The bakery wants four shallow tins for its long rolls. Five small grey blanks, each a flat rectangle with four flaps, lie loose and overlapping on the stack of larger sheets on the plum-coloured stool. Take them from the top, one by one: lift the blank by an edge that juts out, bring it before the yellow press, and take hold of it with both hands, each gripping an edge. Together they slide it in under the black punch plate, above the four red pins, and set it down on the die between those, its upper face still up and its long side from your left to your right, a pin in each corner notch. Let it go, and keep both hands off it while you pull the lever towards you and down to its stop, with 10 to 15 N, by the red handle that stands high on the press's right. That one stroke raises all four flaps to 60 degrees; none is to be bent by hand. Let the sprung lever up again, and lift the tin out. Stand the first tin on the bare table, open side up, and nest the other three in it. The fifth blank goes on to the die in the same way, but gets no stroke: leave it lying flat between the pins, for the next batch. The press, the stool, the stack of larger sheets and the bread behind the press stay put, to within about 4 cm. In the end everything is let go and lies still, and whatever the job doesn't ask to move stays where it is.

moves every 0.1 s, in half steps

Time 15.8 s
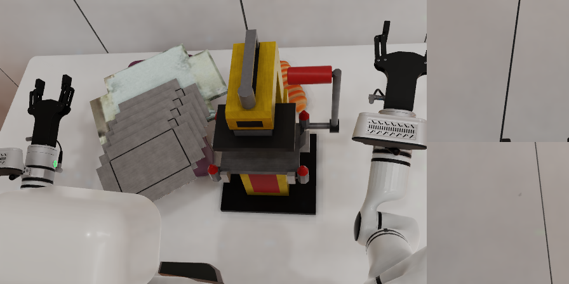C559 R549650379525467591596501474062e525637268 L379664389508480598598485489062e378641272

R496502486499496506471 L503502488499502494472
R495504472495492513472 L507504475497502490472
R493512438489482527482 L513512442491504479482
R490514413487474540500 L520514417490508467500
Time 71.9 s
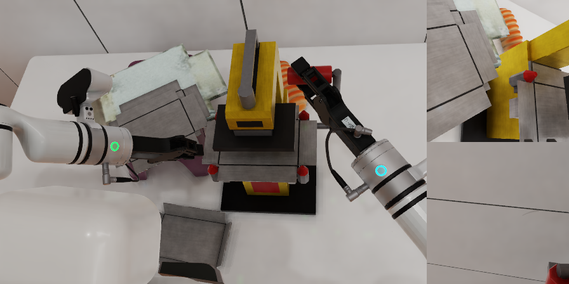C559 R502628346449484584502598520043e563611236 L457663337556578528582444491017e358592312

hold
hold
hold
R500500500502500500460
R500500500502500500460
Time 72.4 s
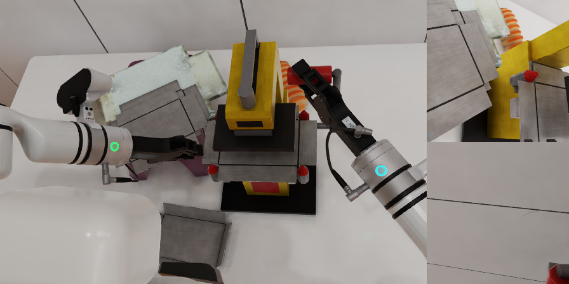C559 R502628346449484584502598520028e563611236 L457663337556578528582444491017e358592312

R499502488500500500469
R497502478500500500475
R492512451500500500475
R490522429500500500475
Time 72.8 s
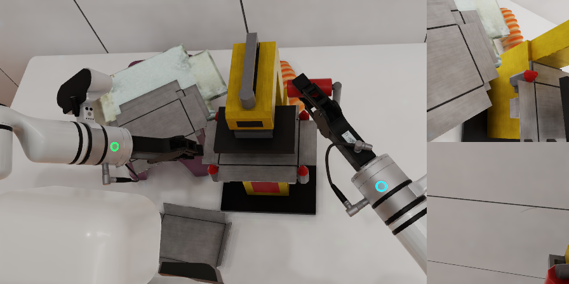C559 R502629342449484585502598520025e563610233 L457663337556578528582444491017e358592312

R487538411
R489550405498500500490
R487564409
R488570417496498500490
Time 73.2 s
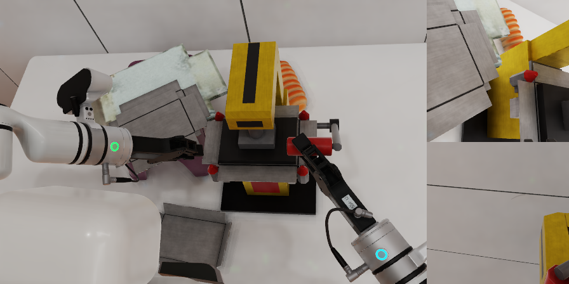C559 R500640322449484585502598519025e558612222 L457663337556578528582444491017e358592312

R490568435
R491568443
R492572451494500501490
R495578454490500501490
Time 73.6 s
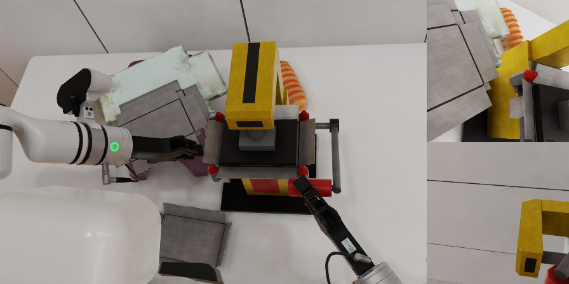C559 R499651312449485585501598519025e553617220 L457663337556578528582444491017e358592312

R495584458488500501490
R496588462488500499490
R497584472488498499490
R497580478488498499490
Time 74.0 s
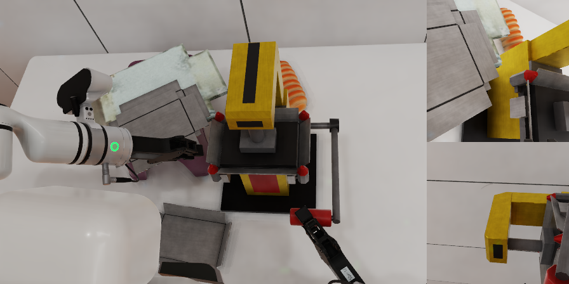C559 R498665307449488585500599514025e547624222 L457663337556578528582444491017e358592312

R498568486490500499490
R499558490492500497490
R499546492494500497490
R499544494494500497490
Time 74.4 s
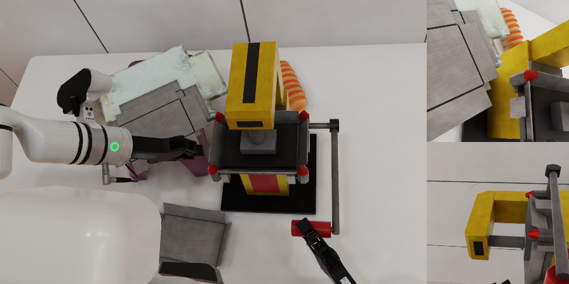C559 R498672305450490586500599512025e542629225 L457663337556578528582444491017e358592312

R500534496
R500530496494498497490
R500528496492498497490
R500528496492500497490
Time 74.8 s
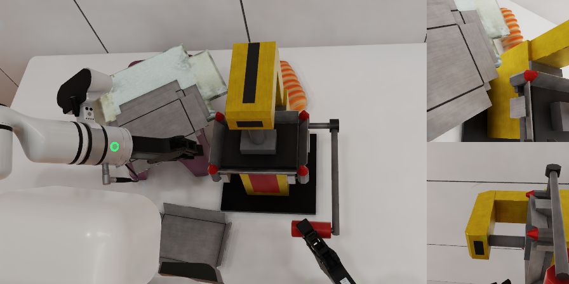C559 R498673305449488585499599513025e541630226 L457663337556578528582444491017e358592312

R500528496492500497490
R502528496491500495490
R502528496491498495490
R500528496491498495490
R500528496491500495490
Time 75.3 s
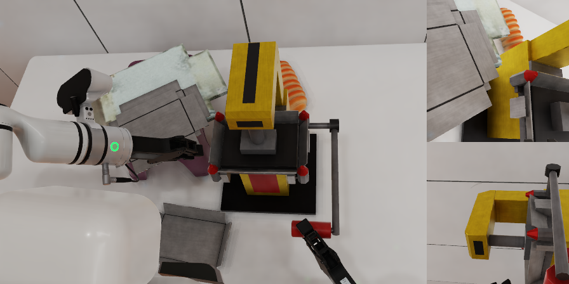C559 R498673305449489585499599513025e541630226 L457663337556578528582444491017e358592312

R500528496492500497490
R500528496494500497490
R502528496493500495490
R502528496491498495490
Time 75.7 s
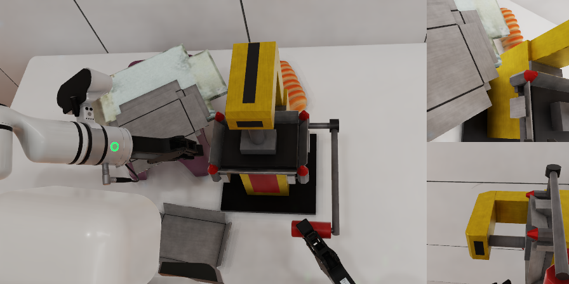C559 R498673305450488586499599513026e541631226 L457663337556578528582444491017e358592312

R500528496491498495490
R500528496491500495490
R500528496491500495490
R500528496492500497490
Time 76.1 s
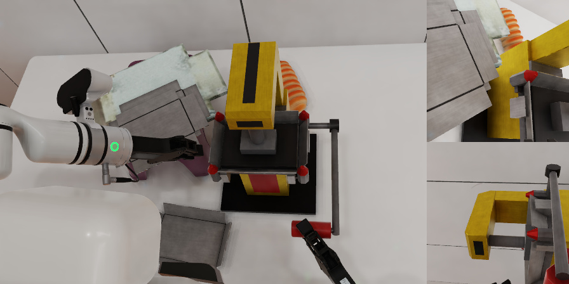C559 R498673305450488586499599513025e541630226 L457663337556578528582444491017e358592312

R500528496492500497490
R502528496491498495490
R502528496491498495490
R500528496491500495490
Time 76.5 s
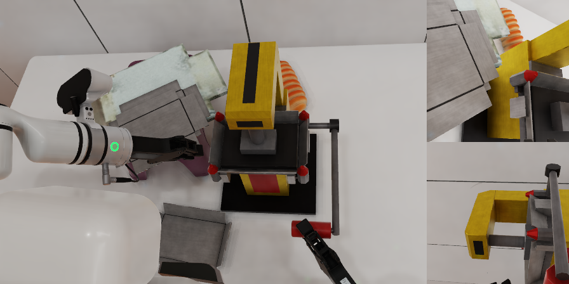C559 R498673305449488585499599513025e541630226 L457663337556578528582444491017e358592312

R500528496492500497490
R500528496492500497490
R500528496491500495490
R502528496491498495490
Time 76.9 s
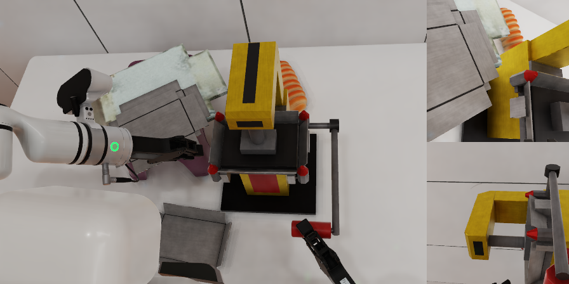C559 R498673305450489586499599513025e541630226 L457663337556578528582444491017e358592312

R500528496493498495490
R500528496493500495490
R502526496492500497490
R502528496492500497490
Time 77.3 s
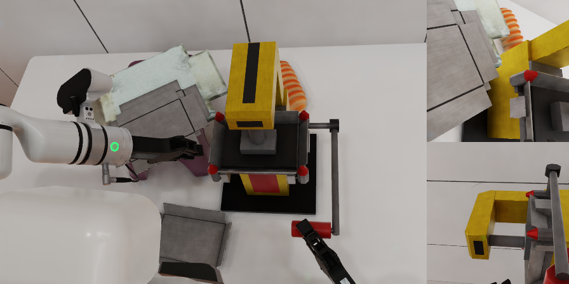C559 R498673305449488585499599513025e541631226 L457663337556578528582444491017e358592312

R500528496492500497490
R500526496491500495490
R502526496491500495490
R500528496491498495490
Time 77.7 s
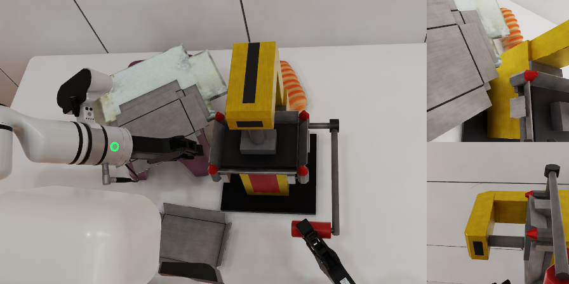C559 R498673305450489586499599512025e541630226 L457663337556578528582444491017e358592312

R500528496493498495490
R500526496494500497490
R502526496492500497490
R502526496491500495490
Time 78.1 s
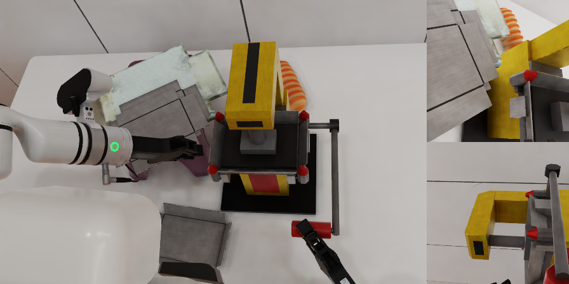C559 R498673305450488586499599513025e541631226 L457663337556578528582444491017e358592312

R500526496491500495490
R500526496493500495490
R500526496494498497490
R502526496492498497490
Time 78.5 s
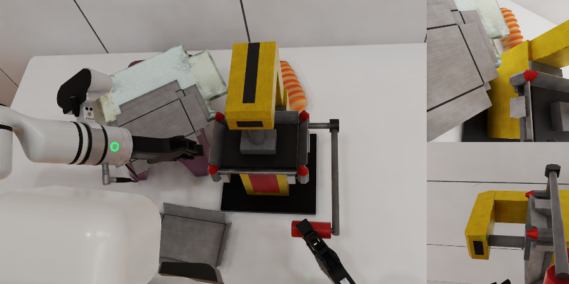C559 R498673305449488585499599513025e541630226 L457663337556578528582444491017e358592312

R500514498494500497490
R500500500493500495490
R501460506498500496490
R502424514504500498490
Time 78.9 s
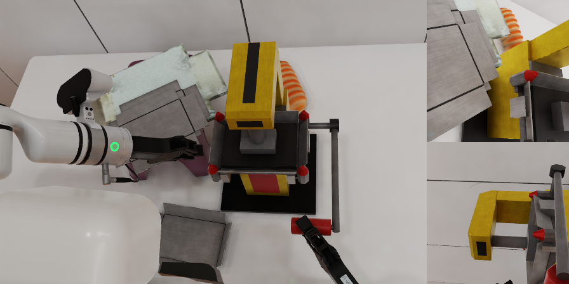C559 R498668306449490586501599512025e546625222 L457663337556578528582444491017e358592312

R504394534510500499490
R504386548512498499490
R506390568508498499490 L504506502
R507400580 L506512503
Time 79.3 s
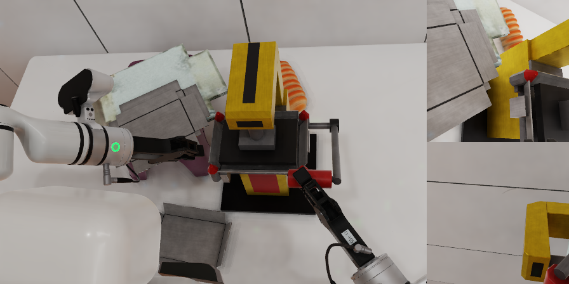C559 R499644317449484585501598519025e556614221 L458663337556578528583444491017e359593312

R509412596502500498490 L515522508
R510424604 L522528512
R510444602 L525530511
R509460594504498498490 L523528511
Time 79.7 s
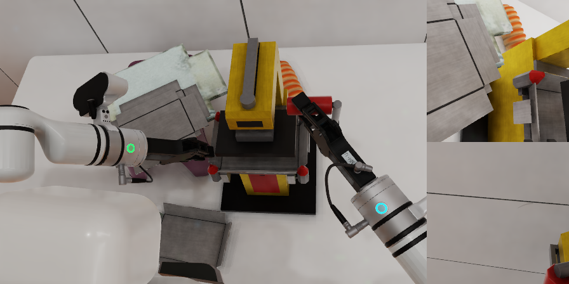C559 R501631335449484585502598519025e562610228 L461668339556578528583444491017e362597313

R506476568 L519522508
R505486544 L515516506
R502492520502500500517 L508508503502500500483
R501496506502500500517 L504502502502500500483
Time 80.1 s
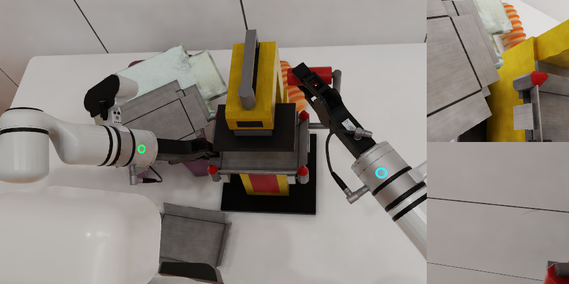C559 R502628345449484584502598520032e563611236 L464672340556578529583444491005e365600313

R500496500502500500515 L500500498500500500492
hold
hold
hold
R507502487 L500492498498500502499
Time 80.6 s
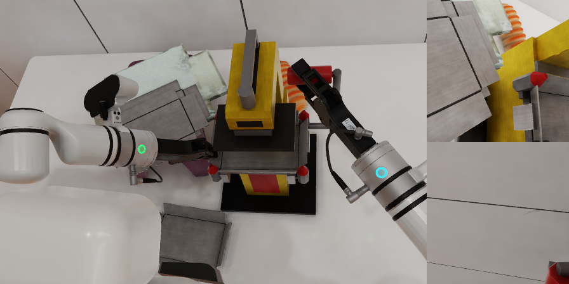C559 R503628345449483584502598521041e563610235 L463671340555578529583445491002e365599314

R513504476 L500482500499500506499
R526520449498500500493 L502470500497502508499
R533530424496500500493 L502462500493502509499
R517556403492498499495 L501462494485500506499
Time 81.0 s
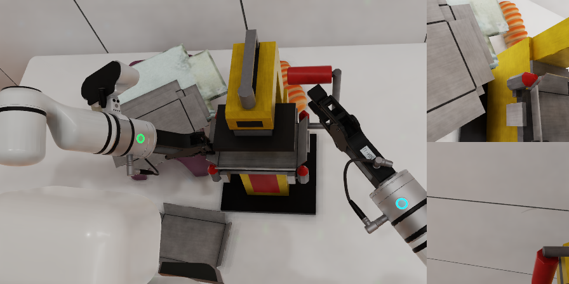C559 R507630336449483584502598521035e563608230 L463667339552582526585448492002e368593317

R496572396490498499500 L501460490478500505499
R481584391490498499500 L499468476478500503499
R477584392490498501500 L498476464478498501499
R475586392488496501500 L493484444480498502499
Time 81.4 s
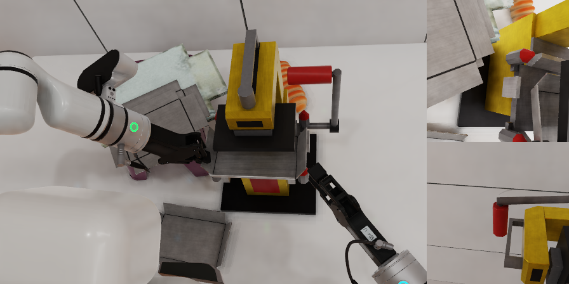C559 R503648312446489584502599514035e558610220 L462662331549587510587451502002e369586318

R477584392490496501500 L494482434484500502499
R479574404490498499500 L495480424488502501499
R480566416492498501500 L493482422488500501499
R485544441494498501500 L493486426e496508496
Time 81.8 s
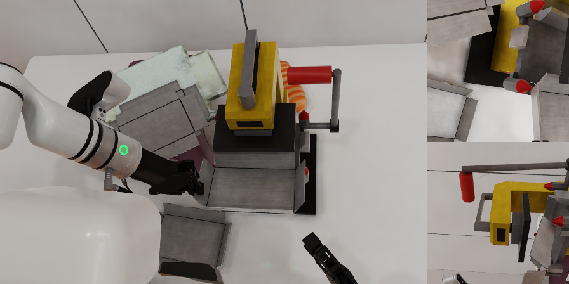C559 R500661295445494583502600509035e552614215 L461659317548588501588452508002e368584318

R490530463 L494492430e498516498
R496510484 L498496448
R497506494 L500496466
L503498490
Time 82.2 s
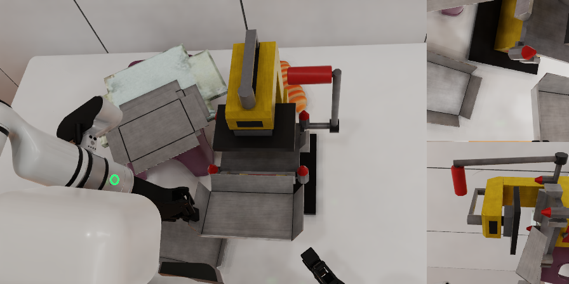C559 R499664291445495583502600507035e550616214 L459658306547588501588453508002e368586318

L504498498
L504498504
L504498502
L502498502
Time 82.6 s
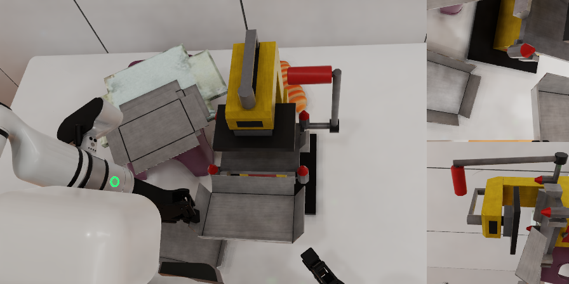C559 R499664291445495583502600507035e550616214 L459658306548588501588452507002e368586318

L502498502
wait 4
L492510501
L484520502502502500499
L460546503504502500499
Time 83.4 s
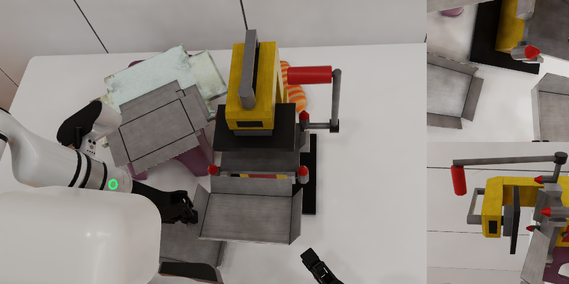C559 R499664291444495583502600507035e550616214 L458661306548587502587452505002e365588316

L446564504506502499499
L424582503506500501499
L420586505508502501499
L406582509514504502499
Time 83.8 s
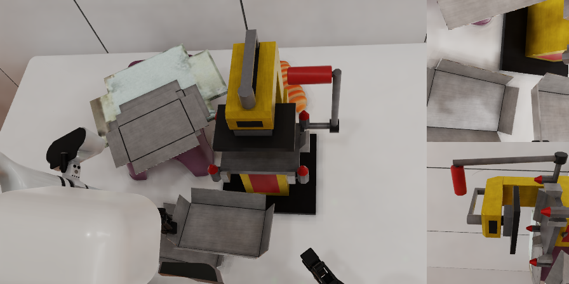C559 R499664291444495583502600507035e550616214 L444676308548587507587452497002e351595304

L403574515520504502499
L399570518524506501499
L399570518526506501499
L426574519518502502499
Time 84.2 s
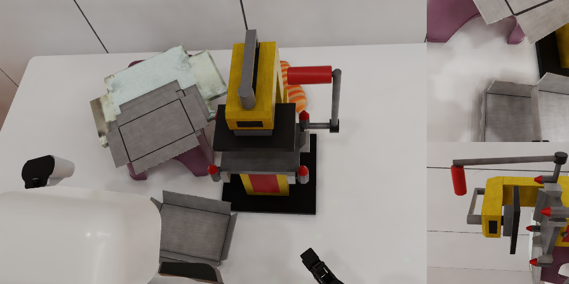C559 R499664291444495583502600507035e550616214 L425690312549585520587454482002e338597286

L454578516510500501499
L485560510
L494546503
L502534500
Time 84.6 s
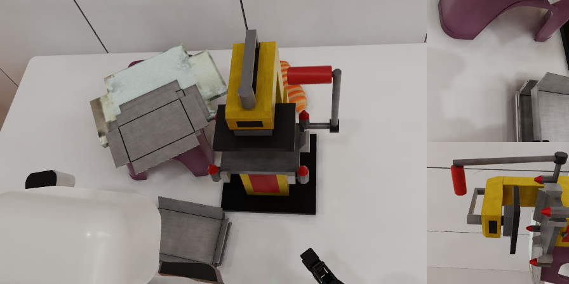C559 R499664291444495583502600507035e550616214 L421701314549584522587455480002e338602282

L502528500
L502516498
L502506498
hold
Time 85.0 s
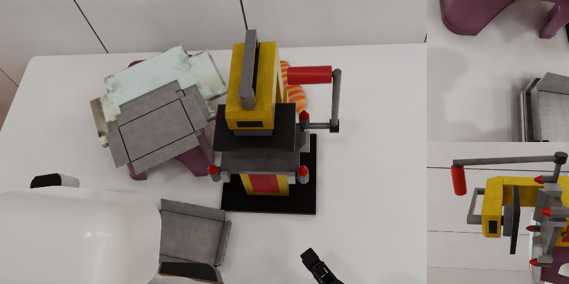C559 R499664291444495583502600507035e550616214 L422704314549584522587455480002e339604282

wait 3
L500500498500502500514
L500500500500502500513
L492488499500500502510
L483478496
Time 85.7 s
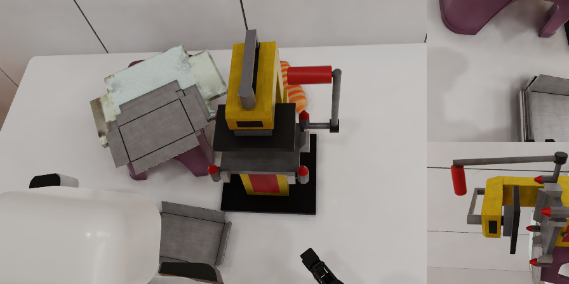C559 R499664291444495583502600507035e550616214 L421703314549584522587455480014e338603280

L484458498505490489509
L484446504507478477509
L493458513510466467506
L507472523513460460500
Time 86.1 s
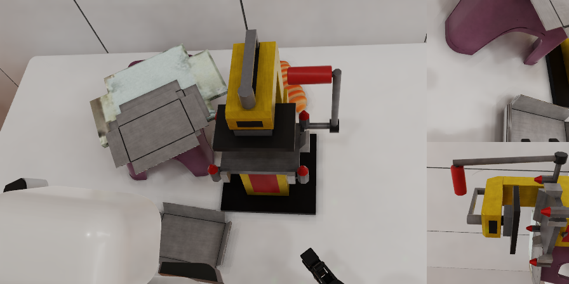C559 R499664291444495583502600507035e550616214 L420693317559572537580440489022e335602265

L515480524513458456500
L517478526513458454500
L517476528513458454500
L517476528515456454500
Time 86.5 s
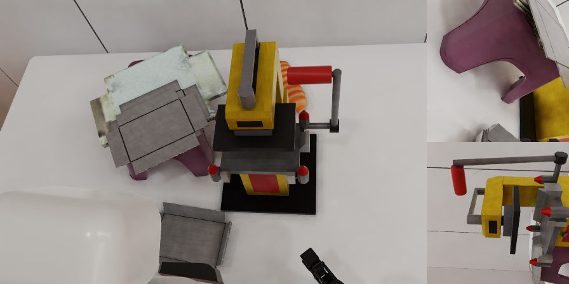C559 R499664291444495583502600507035e550616214 L424688323564547561558418502022e343614244

L520476530515456454500e585570417
L520476530513458454500
L520474532515458454500
L518474532515458454500
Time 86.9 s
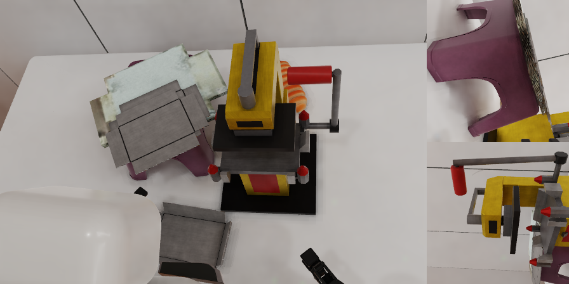C559 R499664291444495583502600507035e550616214 L427683329555523580532405505022e358626233

L520478530513460456500
L519478528513462458500e614550495
L516484520511472471500e587534502
L510488515506482481500
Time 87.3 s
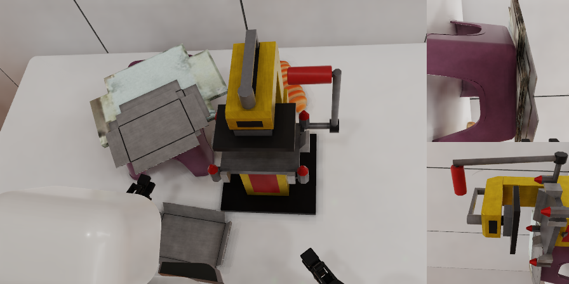C559 R499664291444495583502600507035e550616214 L430679334536502593504400501022e378636231

L505496507501492492500
L504498502
hold
hold
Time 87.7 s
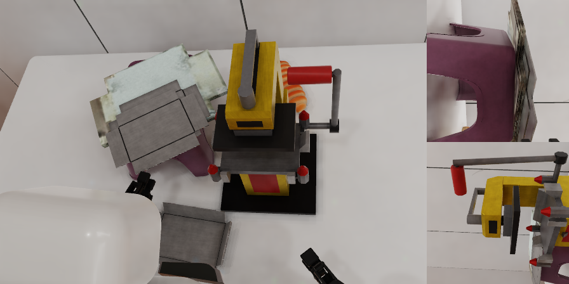C559 R499664291444495583502600507035e550616214 L430678335533500594500400500022e381637232

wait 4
L503502510
L506500519
L512498535
L518498546
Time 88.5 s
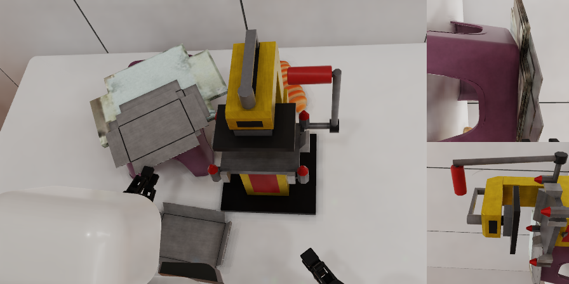C559 R499664291444495583502600507035e550616214 L432679339533501594501400501022e381638234

L517496540
L511498529
L504500516500500500478e492506521
L501500506502500500478e488504518
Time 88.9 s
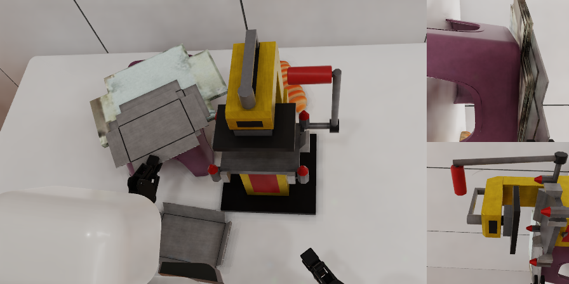C559 R499664291444495583502600507035e550616214 L434678344533501595501400501012e382639238

L502500500502502498488
hold
hold
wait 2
L500486498
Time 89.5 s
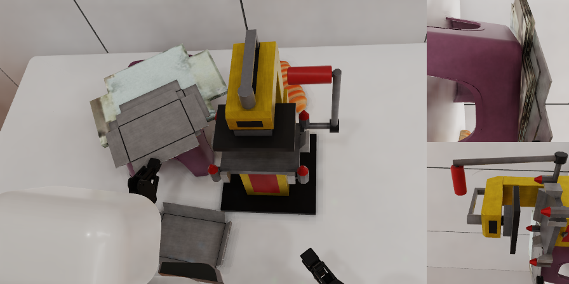C559 R499664291444495583502600507035e550616214 L434679344533500594500400500002e381640239

L500476496
L495450489
L492428483
L507432459500510500499
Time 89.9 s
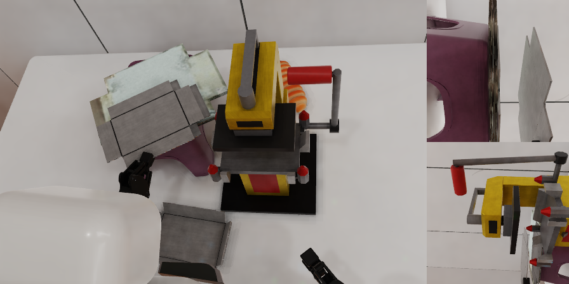C559 R499664291444495583502600507035e550616214 L434667341535499594500400499002e377636232

L527452436500522500499
L547484418502532502499
L556498411504538502499
R495500505 L562508408504540504499
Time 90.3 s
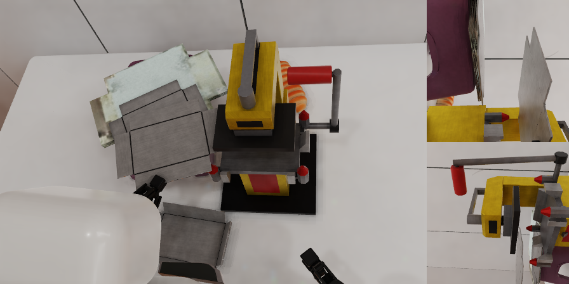C559 R499664291444495583502600507035e550616214 L444663325555498583500400498002e367631231

R489500511 L560506408506540503499
R479498525 L562506408506540501499
R470498534 L562504408504542502499e479498523
R468496538 L555504417504538500499e486500520
